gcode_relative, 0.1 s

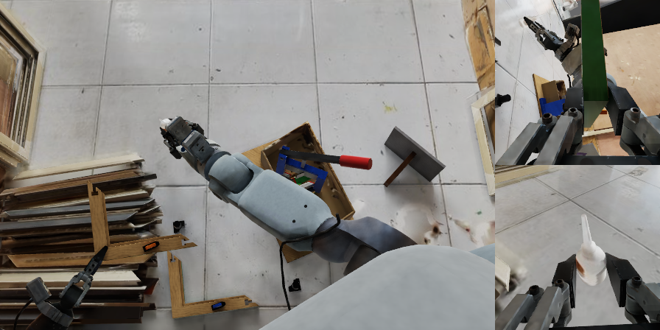R 670 -69 98, 85 16 -50, 27 -95 15, 29. L 414 173 237, 50 -87 -1, -27 -16 95, 20. Camera 105 27 1190, 32 -18 -93, -50 -87 0

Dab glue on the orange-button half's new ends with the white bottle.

T1 G91 G1 X-12.1 Y1.6 Z-6.8 A1.2 B0.2 C-0.9 S22.2
T2 G91 G1 X0.0 Y0.0 Z0.0 A0.0 B0.0 C0.0 S0.0
